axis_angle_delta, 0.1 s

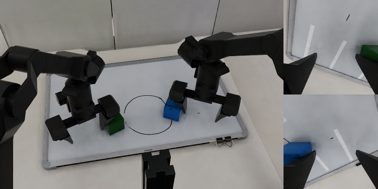R 336 -177 30, -3 0 -100, -50 -87 2, 86. L 325 151 28, -4 3 -100, 37 -93 -4, 86. Camera -163 79 709, 66 -11 -74, -16 -99 0

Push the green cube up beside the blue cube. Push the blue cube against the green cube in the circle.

right position: 1.0 0.4 -0.1; rotation: 0.00 0.00 1.00 5.6
left position: 0.7 -1.2 -0.1; rotation: 0.01 0.06 -1.00 2.3
